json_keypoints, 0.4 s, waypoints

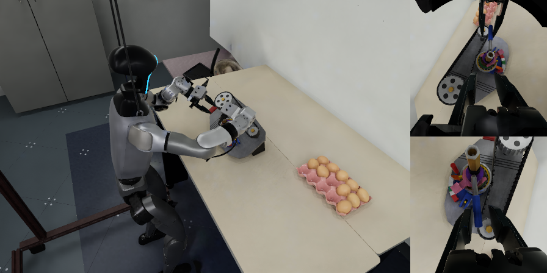R 382 -63 139, 19 58 -79, 81 36 46, 26. L 310 52 166, 65 -51 -57, -76 -47 -45, 31. Camera -68 -805 863, 28 68 -67, 93 -38 0
{"right": {"points": [358.7, -133.2, 234.1, 362.9, -71.4, 128.7, 400.4, -54.7, 150.2]}, "left": {"points": [231.6, 112.4, 234.3, 290.2, 39.8, 154.7, 329.0, 63.8, 177.7]}}

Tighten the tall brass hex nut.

{"right": {"points": [360.1, -133.2, 239.4, 365.6, -70.7, 134.3, 404.2, -54.0, 157.2]}, "left": {"points": [231.6, 112.3, 234.2, 290.0, 39.6, 154.5, 329.1, 63.7, 177.7]}}
